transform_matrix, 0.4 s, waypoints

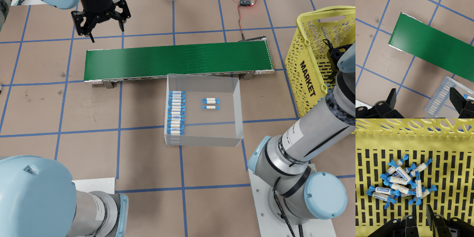R 448 -632 64, 0 -4 -100, 100 4 0, 21. L 477 199 342, -1 5 -100, 43 -90 -5, 89. Camera -38 20 897, 39 -2 -92, -6 -100 -1
right matrix: -0.040 0.999 0.005 0.448 0.999 0.040 -0.036 -0.632 -0.036 0.003 -0.999 0.064; gripper: 0.021
left matrix: 0.905 0.426 -0.013 0.477 0.426 -0.904 0.047 0.199 0.008 -0.048 -0.999 0.342; gripper: 0.089

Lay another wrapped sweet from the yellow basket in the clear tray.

right matrix: -0.092 0.996 0.007 0.447 0.995 0.092 -0.036 -0.630 -0.037 0.003 -0.999 0.058
